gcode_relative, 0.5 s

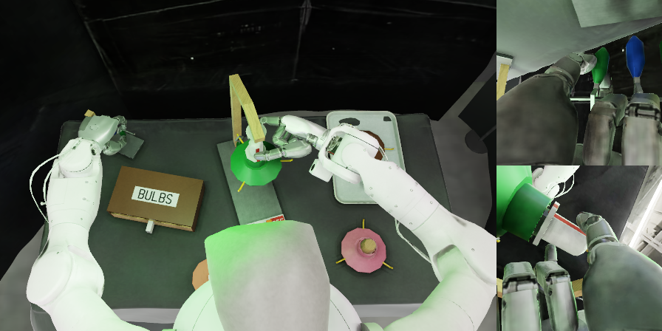R 460 3 326, -28 91 -31, -95 -22 20, 46, tips -52 -67 200, -49 -123 200, -26 -78 97, -6 -80 91, 13 -86 81. L 630 384 94, 37 -18 -91, 93 14 35, 11, tips -41 87 191, -42 108 192, -25 79 97, -4 81 92, 15 86 82. Camera 48 38 1169, 40 -2 -92, -3 -100 0

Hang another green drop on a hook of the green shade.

T1 G91 G1 X0.0 Y0.0 Z0.0 A0.0 B0.0 C0.0 S47.5
T2 G91 G1 X-9.7 Y-17.0 Z0.0 A-0.1 B-0.1 C-0.1 S3.2
